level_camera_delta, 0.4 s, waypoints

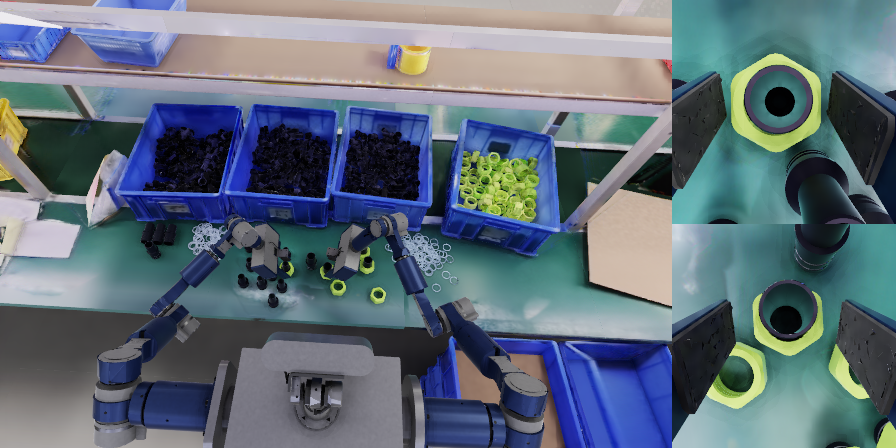R 14 1174 602, -40 91 8, 19 0 98, 57. L -138 1218 620, 40 92 2, 3 1 -100, 57. Camera 1246, 2 84 55, 100 -3 0

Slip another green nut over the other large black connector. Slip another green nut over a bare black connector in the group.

R548503476500522500499 L510442502500497500499
